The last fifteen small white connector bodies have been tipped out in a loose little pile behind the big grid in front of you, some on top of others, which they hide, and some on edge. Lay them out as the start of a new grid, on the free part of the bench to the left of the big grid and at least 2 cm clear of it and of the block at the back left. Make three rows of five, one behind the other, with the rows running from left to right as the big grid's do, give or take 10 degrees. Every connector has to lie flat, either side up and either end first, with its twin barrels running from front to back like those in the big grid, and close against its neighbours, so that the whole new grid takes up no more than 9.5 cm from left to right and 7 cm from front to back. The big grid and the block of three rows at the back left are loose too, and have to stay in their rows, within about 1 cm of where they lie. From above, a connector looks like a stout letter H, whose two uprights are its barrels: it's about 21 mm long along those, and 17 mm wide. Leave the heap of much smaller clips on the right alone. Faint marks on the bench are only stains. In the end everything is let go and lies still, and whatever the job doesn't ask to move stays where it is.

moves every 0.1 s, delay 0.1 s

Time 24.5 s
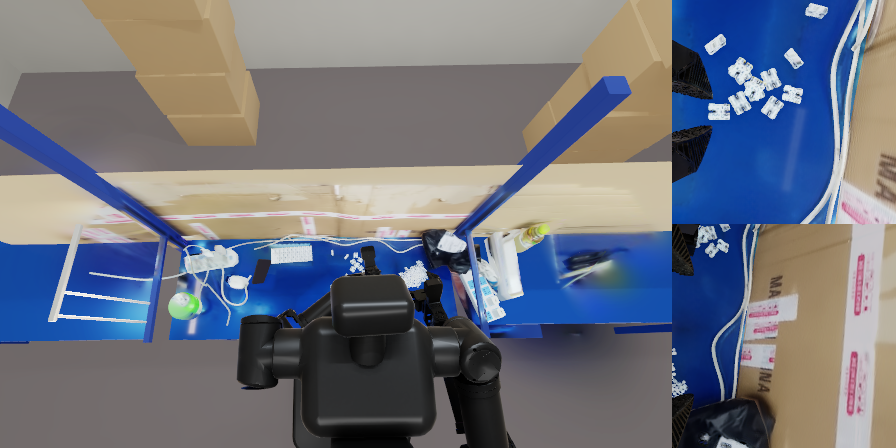C570 R563806313486559579598501517095e581731183 L523841317495594533599500516025e455766251

L500506502
L500507502
L500507502
L501506503e496498511
L500506503e495498513
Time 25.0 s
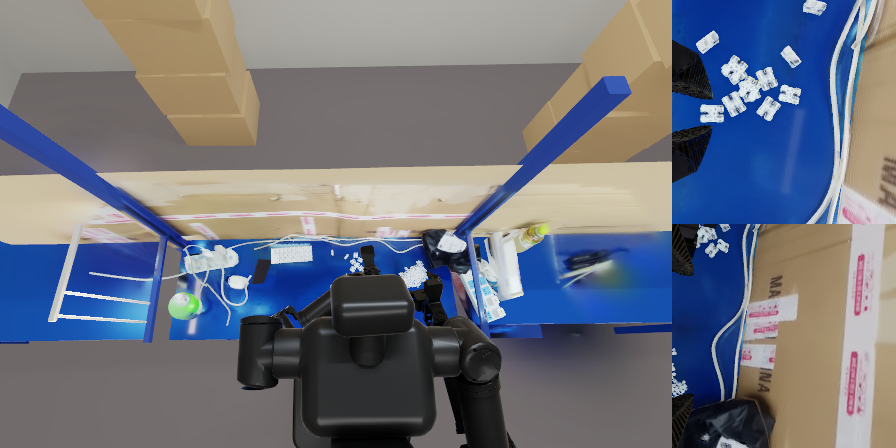C570 R563806313486559579598501517095e581731183 L523845318495594533599499516025e454766254

L498505504
L500505501
L501504500
L501503500
L501503500e497498509
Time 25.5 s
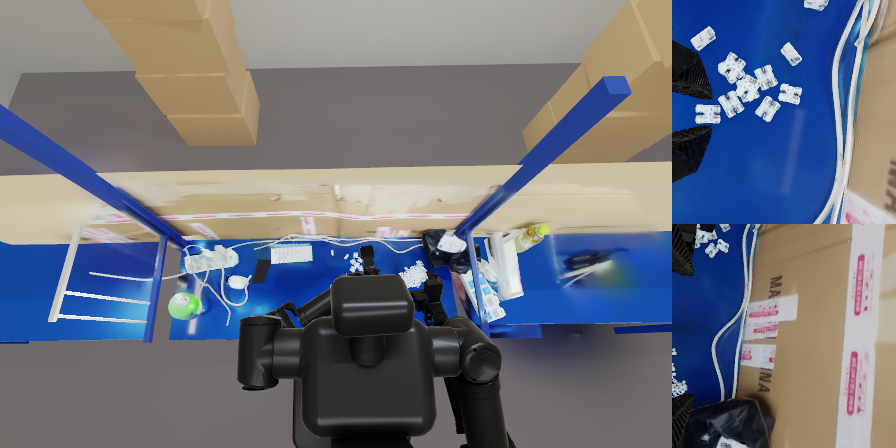C570 R563806313486559579598501517095e581731183 L522847319495594533599500516025e453765257

L501503500e496498510
L499503502
L500503501
L500503500
L500503500
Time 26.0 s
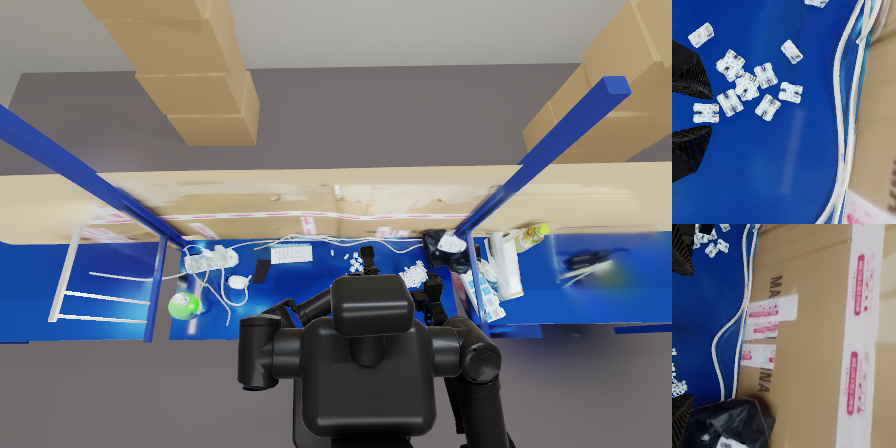C570 R563806313486559579598501517095e581731183 L522848319495594534599500516025e452765259

L500500500
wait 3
L500499499
L500498497
L501498498500500500485
L501499499500500500485
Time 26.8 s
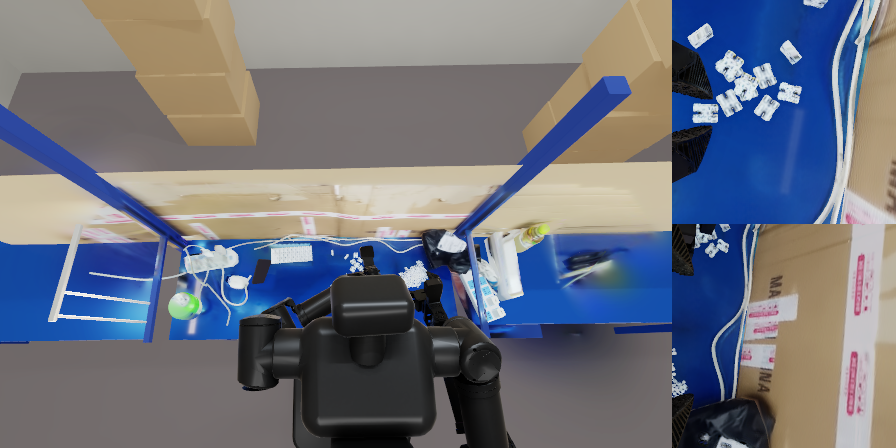C570 R563806313486559579598501517095e581731183 L522848319495594534599500516022e452765259

L501491500500500500488e494499506
L501484500500500500494e492498507
L499482503502501499495
L497485501501501499495
L481493495500502500504
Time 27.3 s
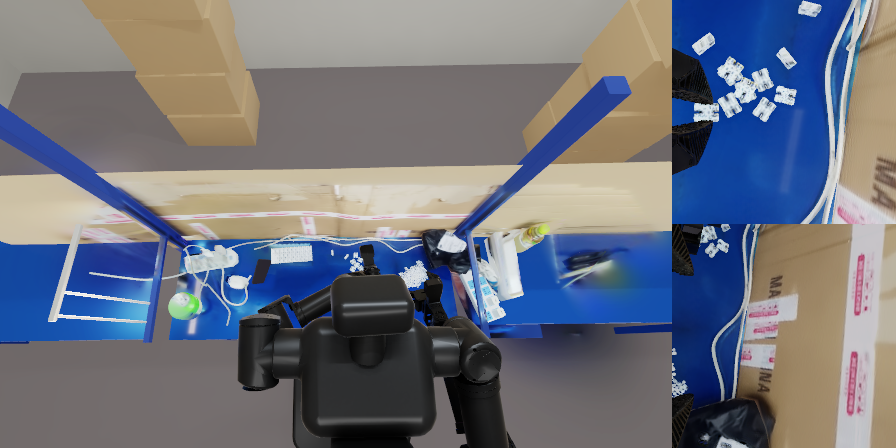C570 R563806313486559579598501517095e581731183 L521842319495594534599500515016e446764259

L469497491500503500500
L454501478500504500500
L450500468500505499500
L449503459499505500500
L454503456500505500500
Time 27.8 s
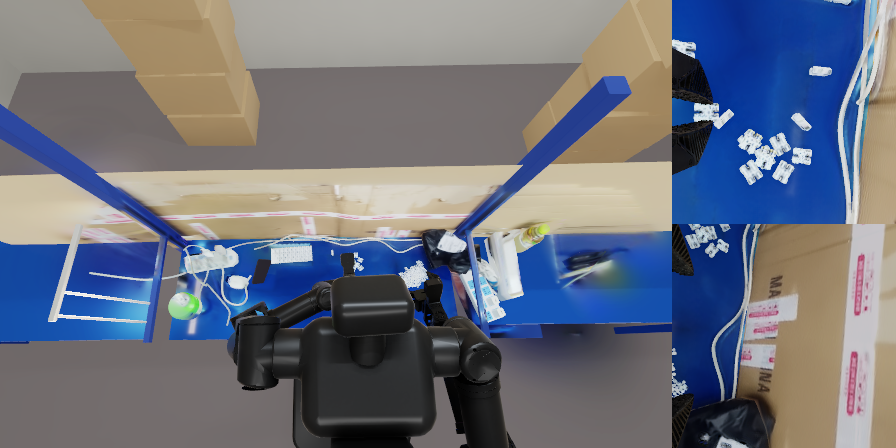C570 R563806313486559579598501517095e581731183 L499842307498594534600500508016e427761252

L469506460500505500500
L481509463499504500500
L494505478e493497482
L499503488e500500487
L502500496
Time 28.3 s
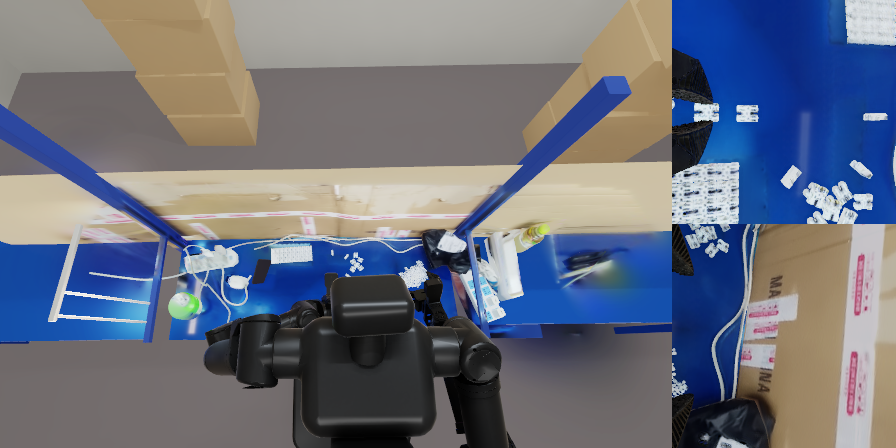C570 R563806313486559579598501517095e581731183 L489845293499594534600500502016e414756242

L502500499
L502499500
hold
hold
L502499501
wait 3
